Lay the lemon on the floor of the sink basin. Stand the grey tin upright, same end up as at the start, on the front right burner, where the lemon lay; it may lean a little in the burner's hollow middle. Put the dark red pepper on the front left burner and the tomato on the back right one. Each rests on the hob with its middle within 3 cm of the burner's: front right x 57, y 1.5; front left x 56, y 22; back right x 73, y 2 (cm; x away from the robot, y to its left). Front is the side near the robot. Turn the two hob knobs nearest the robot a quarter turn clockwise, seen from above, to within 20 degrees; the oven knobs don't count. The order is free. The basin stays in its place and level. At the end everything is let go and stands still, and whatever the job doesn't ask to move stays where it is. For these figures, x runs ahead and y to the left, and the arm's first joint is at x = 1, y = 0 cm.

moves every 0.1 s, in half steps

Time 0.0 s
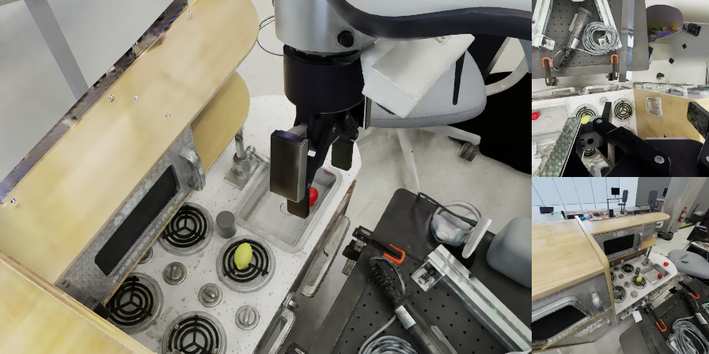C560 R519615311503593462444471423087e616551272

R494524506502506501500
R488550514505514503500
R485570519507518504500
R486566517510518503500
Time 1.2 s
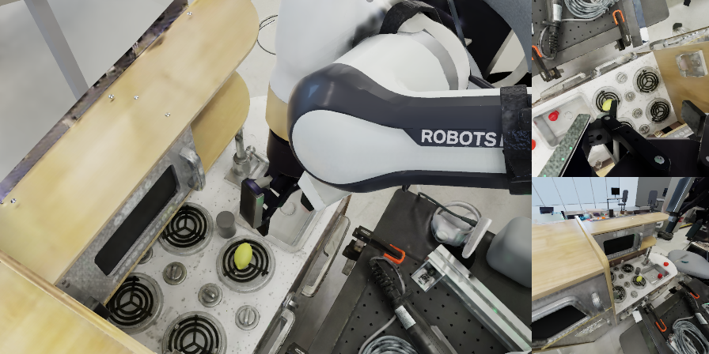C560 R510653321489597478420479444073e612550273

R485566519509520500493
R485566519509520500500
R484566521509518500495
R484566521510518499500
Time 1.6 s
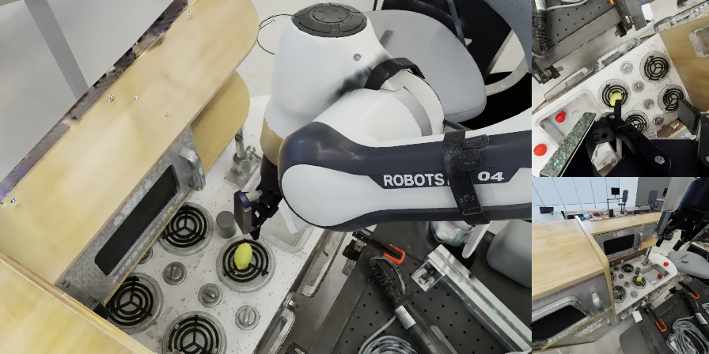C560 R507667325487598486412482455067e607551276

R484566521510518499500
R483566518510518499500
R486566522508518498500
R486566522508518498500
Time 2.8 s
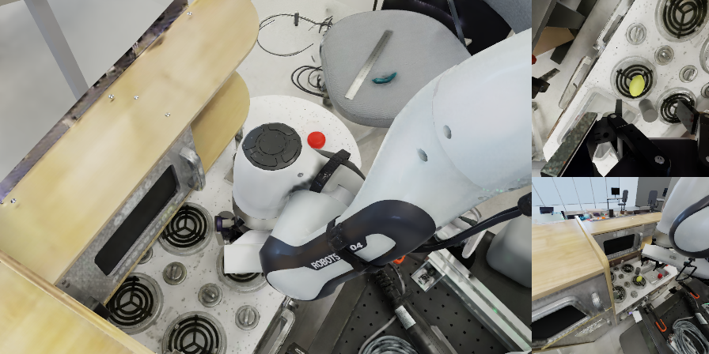C560 R498709337492599507400492494066e576562294

R483564523507518495500
R483564523507518495500
R483564523507520495500
R482564520509520496500
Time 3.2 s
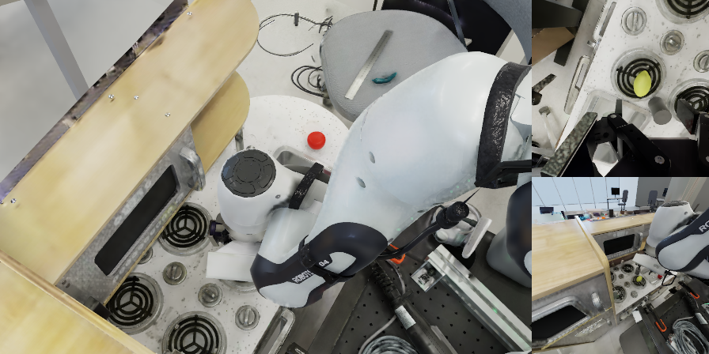C560 R495722341497599512400496508066e563570296

R483560518506518497500
R487550520506514497500
R489538515504512497500
R493518508504506497500
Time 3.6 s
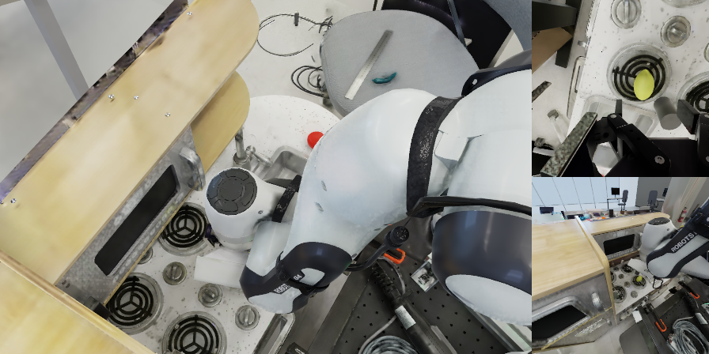C560 R493732344501599516402498518066e554578296

R494516506503504499500
R496516507503506499500
R494522506501506498500
R494518506501506498500
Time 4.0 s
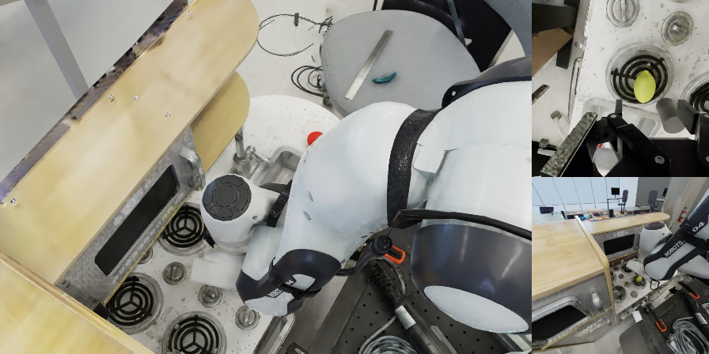C560 R493736344503599517402499522066e551581296

R494512506
R497512505503504499500
R495514504503504499500
R495514504503504499500
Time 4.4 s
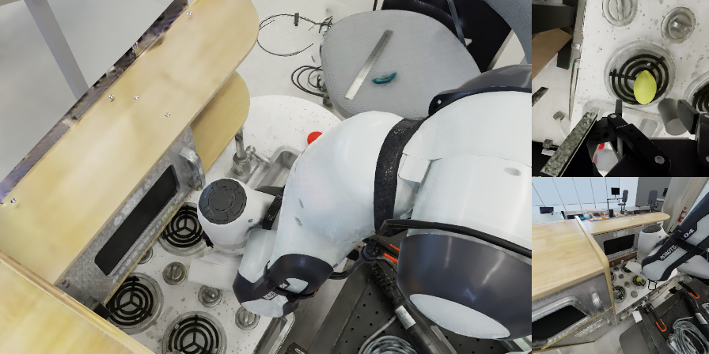C560 R493738345504598517403499524066e549584296

R495508504
R498502503
hold
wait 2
R499522506
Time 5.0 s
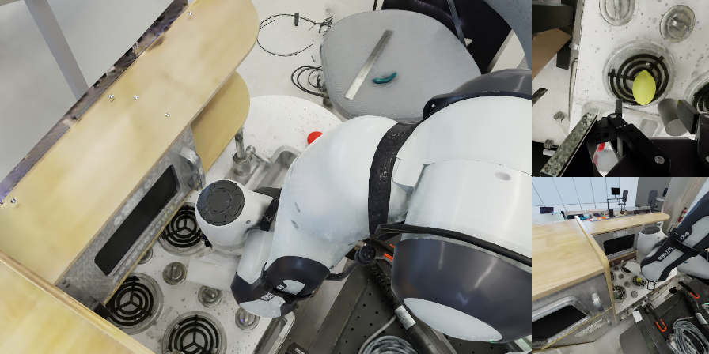C560 R492739346504598518403499525066e549585295

R500546512
R498562515
R498554512
R496538507
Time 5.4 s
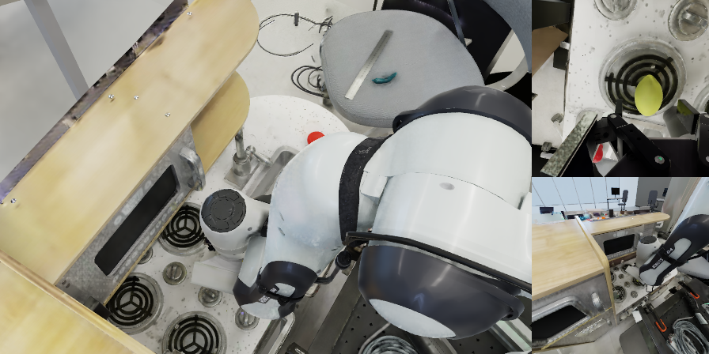C560 R493750348504598518403500525066e544593298

R498520503
R498518503
R498518503
R498524503
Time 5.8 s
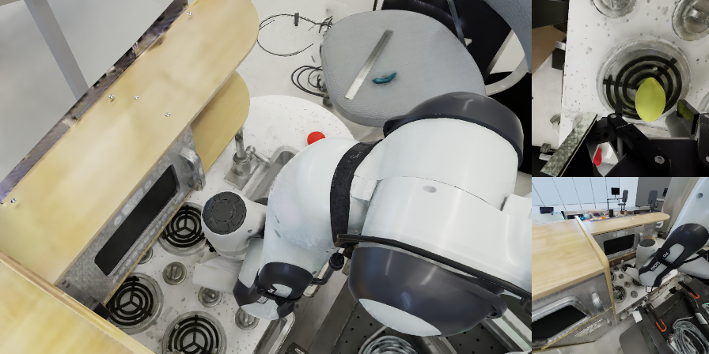C560 R493754349504598518403500525066e542596299

R498522503
R498516503
R499514502
R499516502
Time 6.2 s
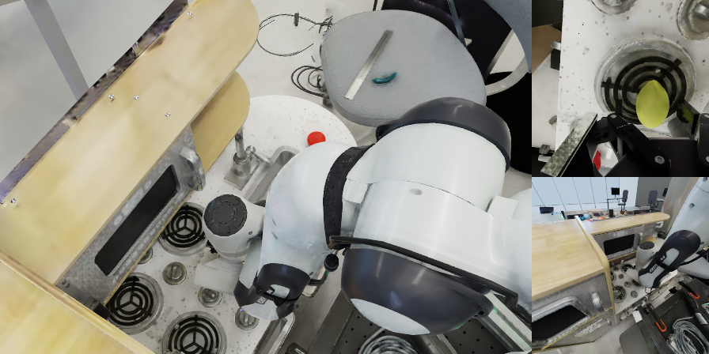C560 R493757350504598518403500525066e541599300

R497510501
R497506501498498499460
R498504499498498499460
R500504500498500499460
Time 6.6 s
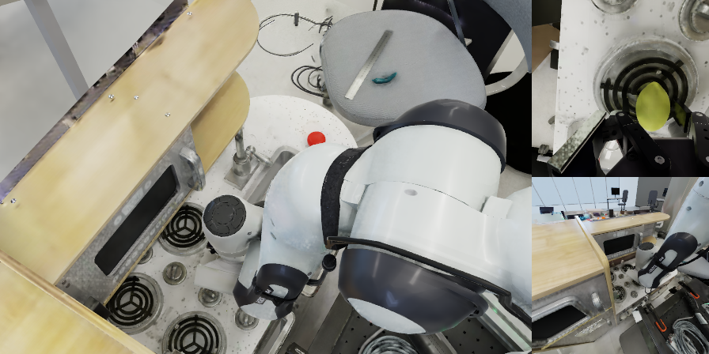C560 R493758350505598518403500525048e541600300

R498504499499500502460
R498502499499500502460
R499502497500500500463
R501502498500500500465
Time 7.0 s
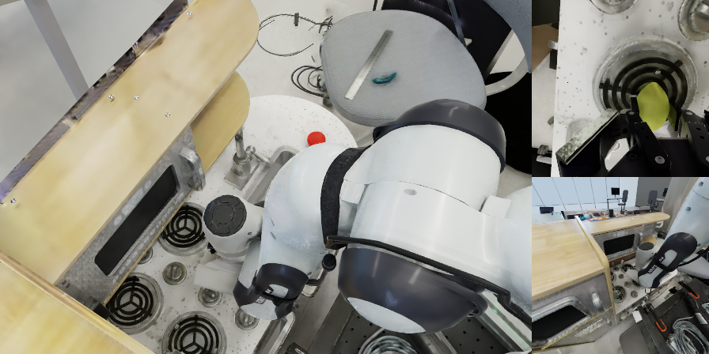C560 R492758350504598518403500525036e541600300

R501502498500500500465
R506480506500500500465
R510458510498498499490
R522448531496490500490
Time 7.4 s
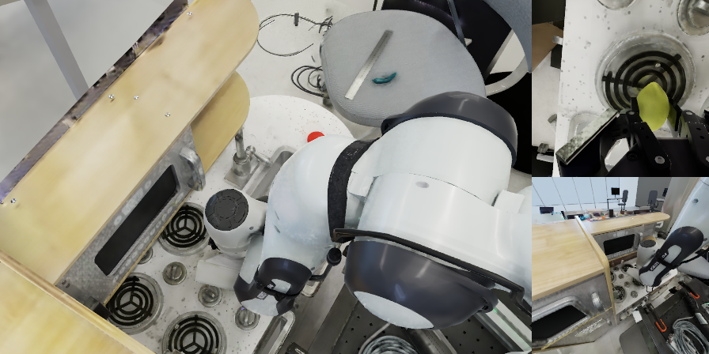C560 R494754352504598518403500523036e543597302

R531458543495486502490
R537482553494484503490
R534492551494482503490
R530500549493484501490
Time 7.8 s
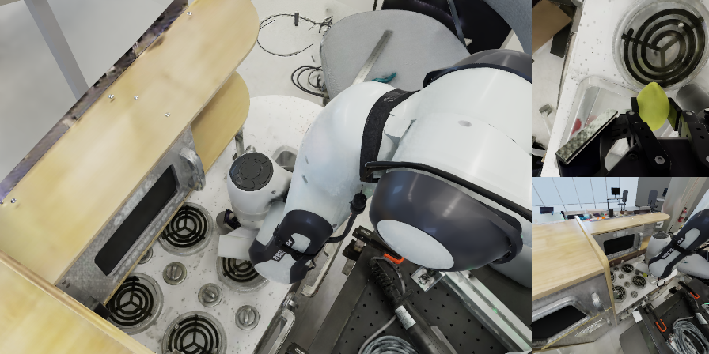C560 R501750362501599513401500511036e551593312

R531506552493484501490
R529520551493482501490
R527528550493484501490
R525536546493484501490
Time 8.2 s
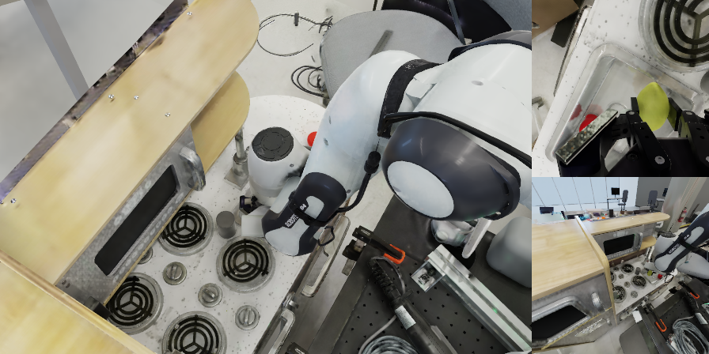C560 R508755372500600508400500499036e557597323

R521538541493482501490
R519546536493484501490
R516552532494484499490
R510552524496484500490
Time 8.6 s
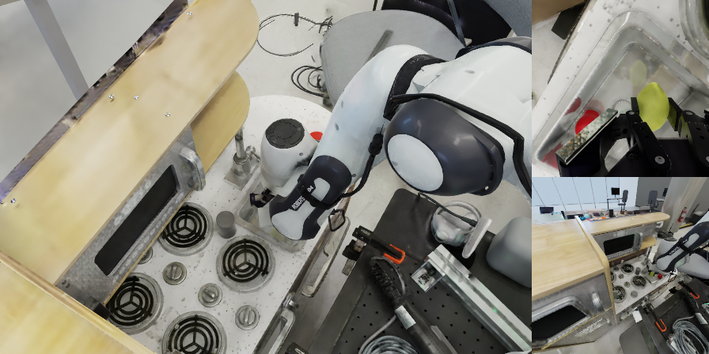C560 R512763379499600504401500488036e561605332

R502544517496488500490
R502534513496490500490
R501516510498494499490
R502514505
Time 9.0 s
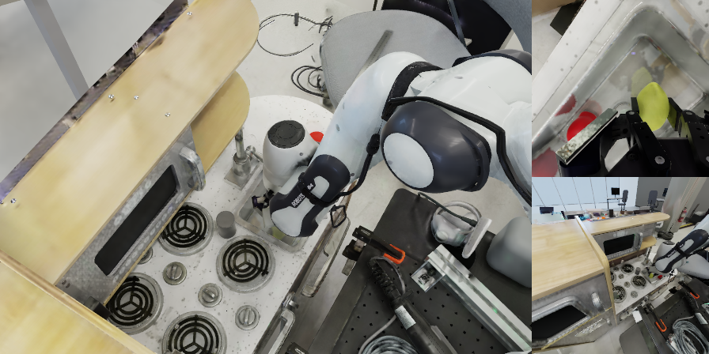C560 R513771381499600501402500482036e563613336

R499516502
R498520503500498500490
R499516506
R502512505
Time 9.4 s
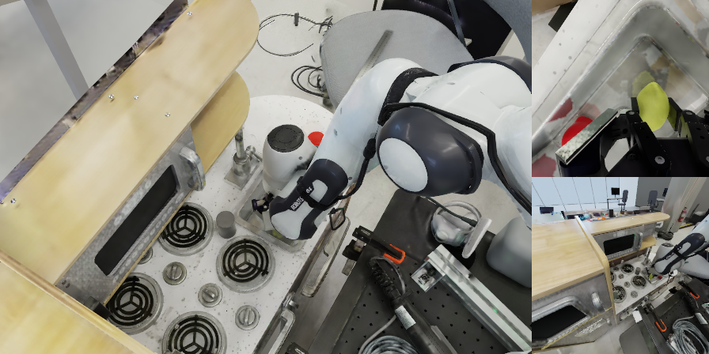C560 R513775381499600501402499481036e563616337

R502512505500498500490
R500514504
R499508506
R498504503500498500522
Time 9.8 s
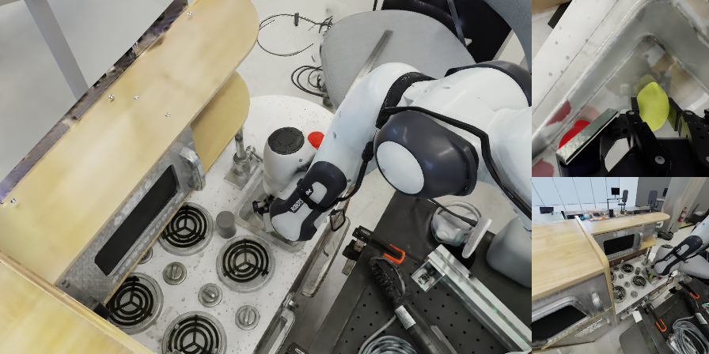C560 R513777381499600501402499480036e562619337

R498500503500498500522
R499500502500500500522
R501500503500500500515
R501498503500500500506
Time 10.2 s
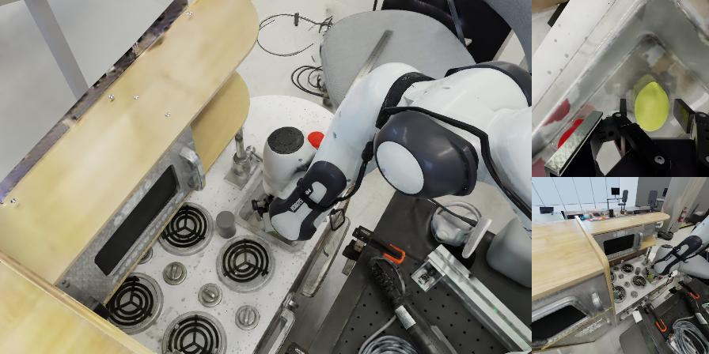C560 R513777382499600501402499480058e563619337

hold
hold
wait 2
R502476501501498498500
R503452502
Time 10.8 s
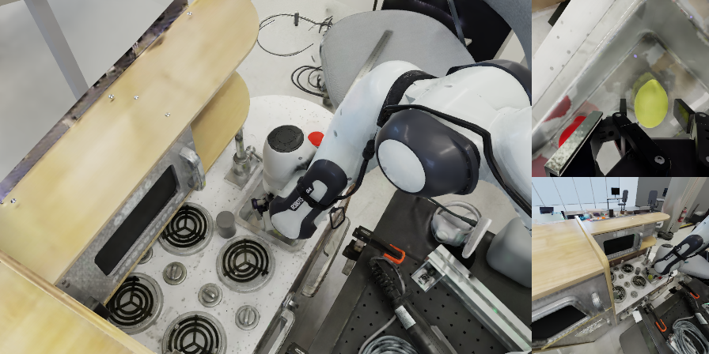C560 R513775382500600501402500479058e563617337

R511434504503492490500
R518436508504484484500
R527448517506482481500
R536456525506484481500
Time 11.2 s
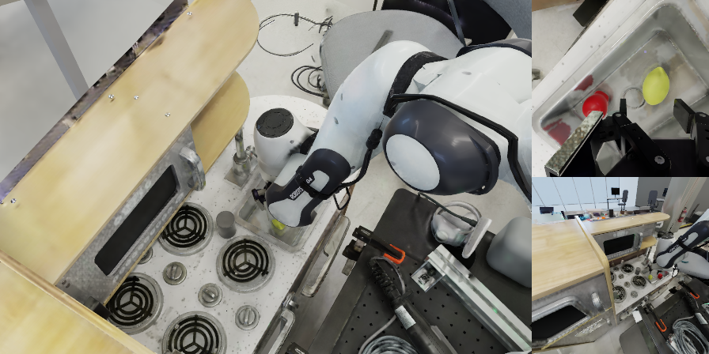C560 R516763384508600504405509470058e562607333

R544474532506486485500
R536490527504490489500
R528498520503492490500
R519498515504494493500
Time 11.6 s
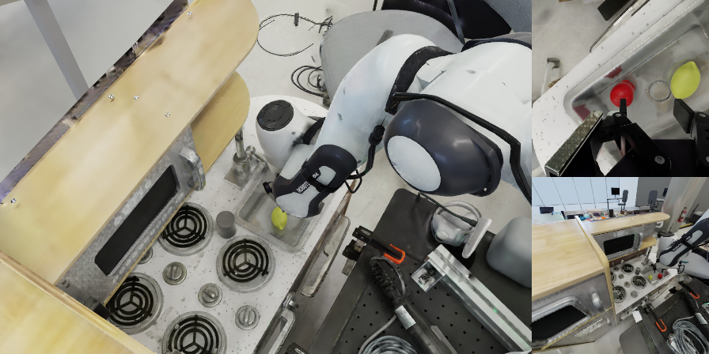C560 R524760390518598508409519462058e562604332

R513494514504494493500
R512494511504494493500
R512492511503494495500
R510492510503494495500
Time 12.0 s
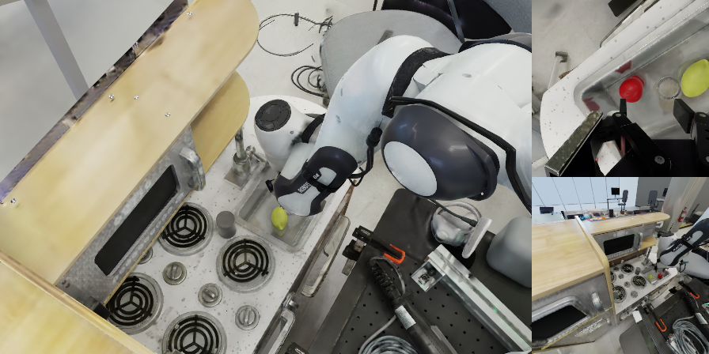C560 R527758392521597511412524459058e560604331

R513494510503496495500
R510494508503496495500
R508494507502496497500
R504494505
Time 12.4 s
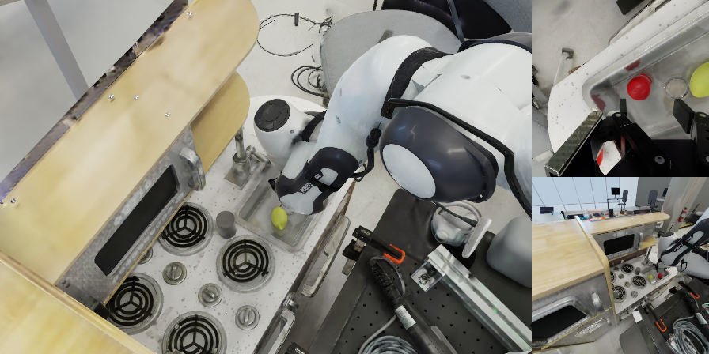C560 R528757394524596512414527457058e560603330

R503498502
hold
hold
hold
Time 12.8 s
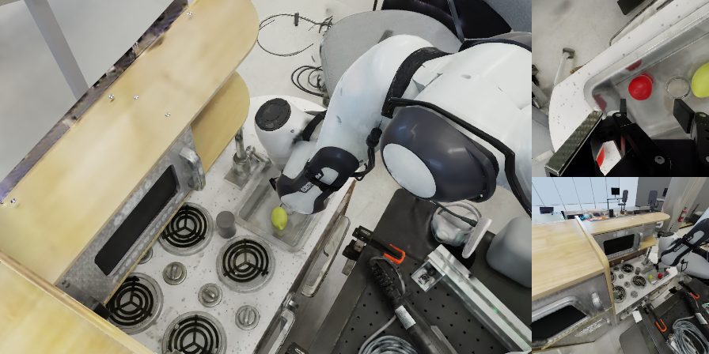C560 R529757394524596512414527457058e560604330

hold
R506522506
R513546510
R514562512
R510552510
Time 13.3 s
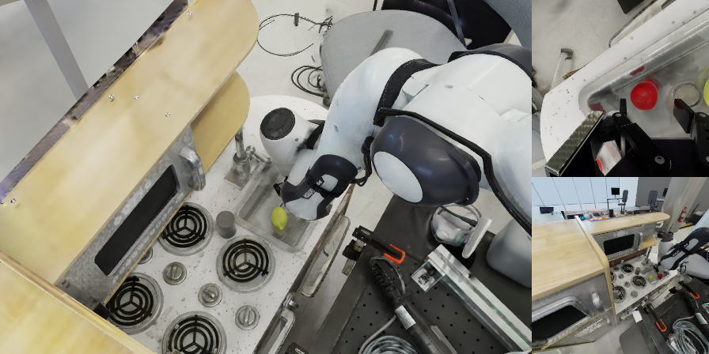C560 R531766395524596513414527456058e559610332

R509536509
R503518506
R502520505
R503518504
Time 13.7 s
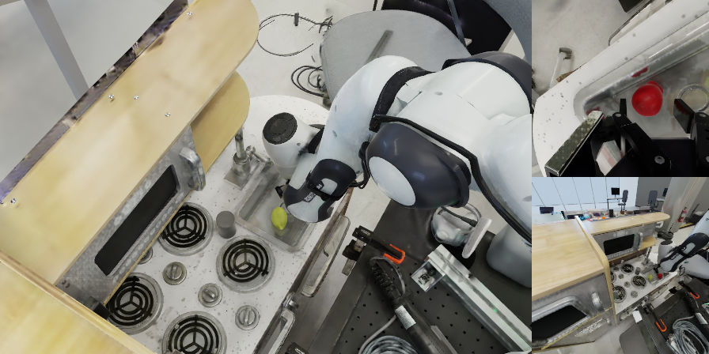C560 R532770396524596513414527456058e559614333

R505522503
R504520505
R502516505
R503516504
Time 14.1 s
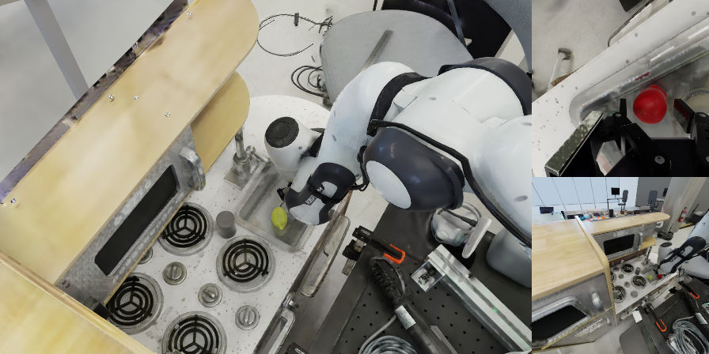C560 R534774396524596513414527456058e559617334

R503514504
R503510504
R501508503
R499506502500502500460
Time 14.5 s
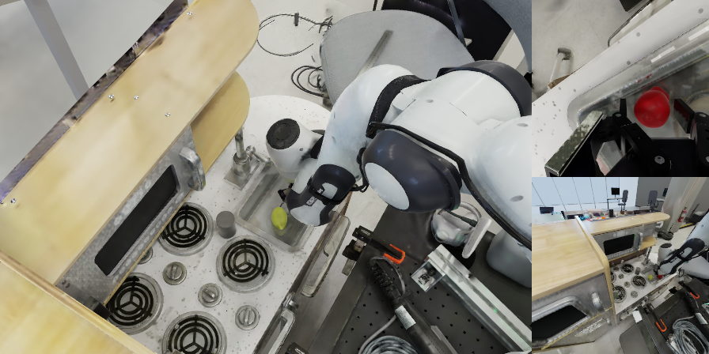C560 R534776397524596513414527457056e559619334

R499506502500502500460
R499502502500500500460
R500502500500500500460
R500502500500500500461
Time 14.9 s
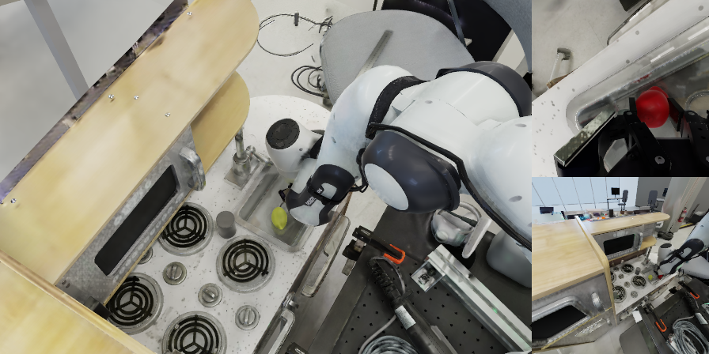C560 R534776397524596513414527457040e559619334

R500502500500500500461
R493480492500498500461
R485458482502494501490
R475444468501482503490
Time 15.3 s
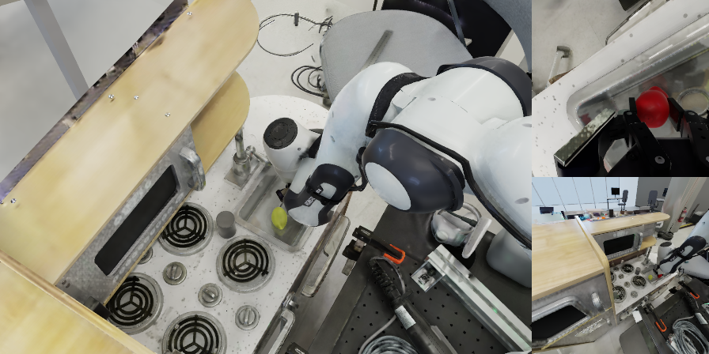C560 R532773396523596513415527455040e558616333

R472448459503470504490
R472462455503466504490
R472464455504466505490
R467464452502466505490
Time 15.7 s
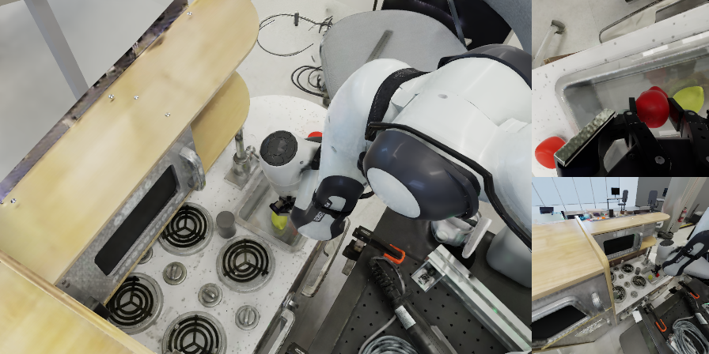C560 R524763385516597520429525434040e555605326

R467468452502466505490
R467472452502468505490
R465474451502468505490
R466474447502466505490
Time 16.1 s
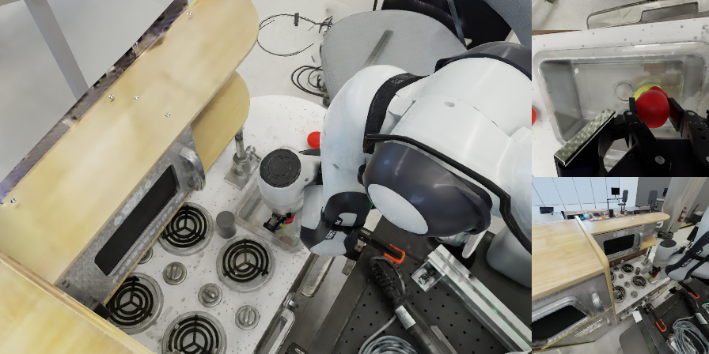C560 R516758375506597524447523419040e553599320

R466474449502466505490
R466478449500466504490
R465480448500466504490
R464480450500466504490
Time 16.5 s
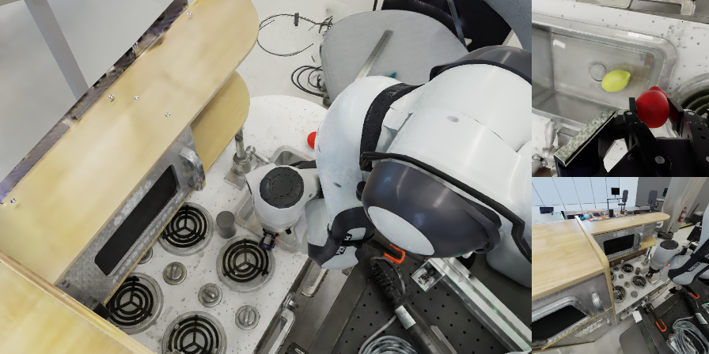C560 R509754365498597524466522409040e551596314

R465480448500466504490
R465480448500468504490
R465482448499468506490
R466486447497466505490
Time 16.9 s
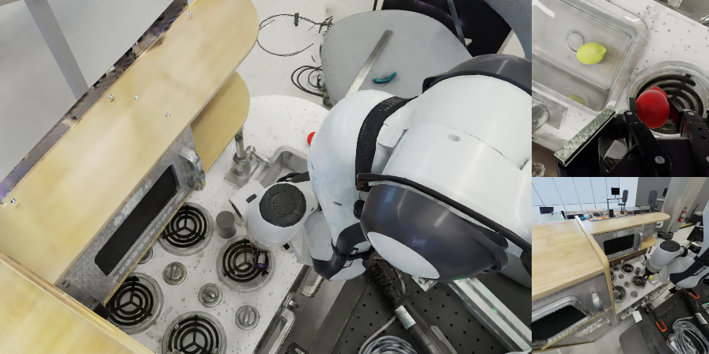C560 R500750352487597521492520402040e549593309

R465486448498466503490
R463486447498466503490
R463486443497466505490
R463490443495466504490
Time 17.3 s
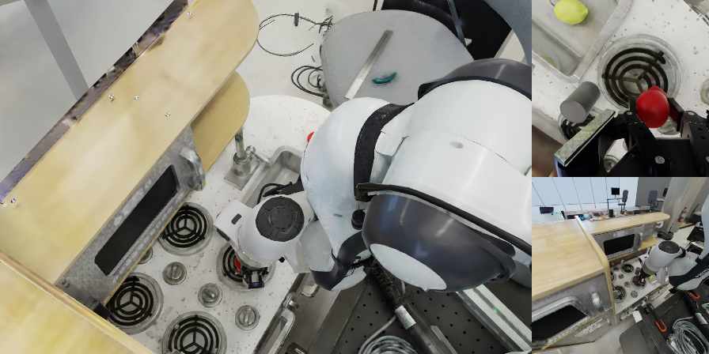C560 R492748340480597515517519403040e548593307

R463490447496466503490
R460492448496466503490
R461492446496466503490
R462496445495466504490
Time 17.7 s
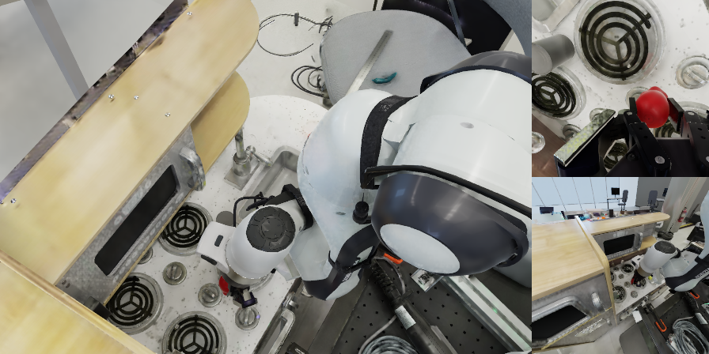C560 R485747330475597508538517409040e550592310

R462496449495468504490
R460502448495468502490
R459504445495466502490
R460504448495466502490
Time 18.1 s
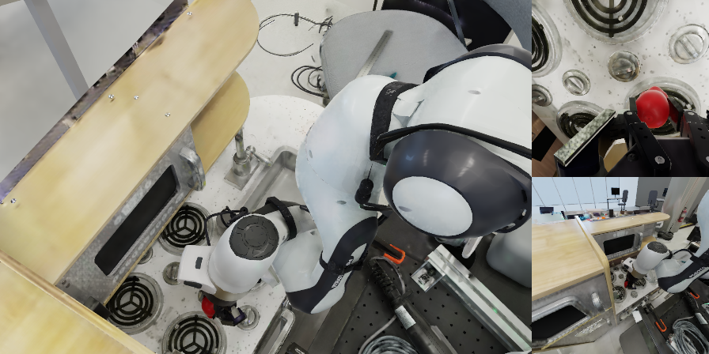C560 R476747317472596497561515423039e554596318

R463508447495466502490
R475506468497480501490
R478508478497484501490
R481512473499478502490
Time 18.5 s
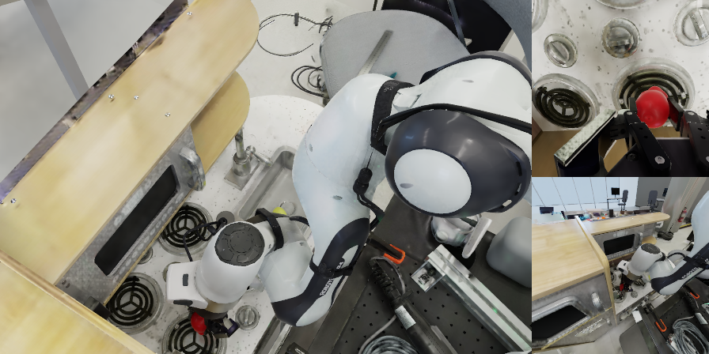C560 R472749310473596491572514432039e555600324

R475514468497480501490
R483508486497488501490
R490508492497494501490
R494512494
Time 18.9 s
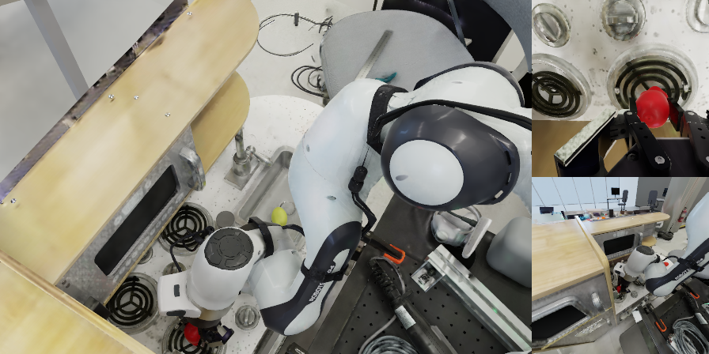C560 R469752305474595486579513440039e555606327

R491516491500496500490
R490512494
R492510498
R495510497500498500490
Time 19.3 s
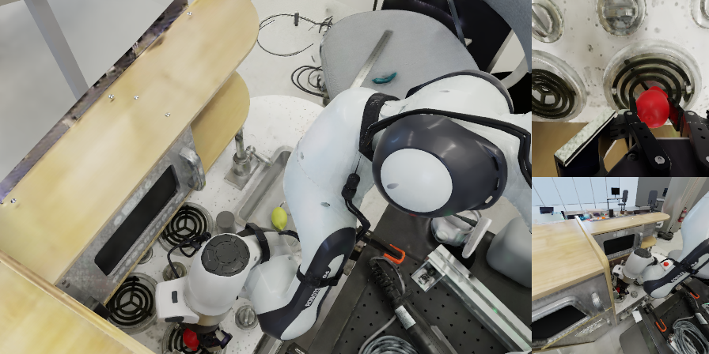C560 R468754304474596486580513441039e554609326

R491510495
R492506498499498502490
R497504498500498500516
R499504497500498500516
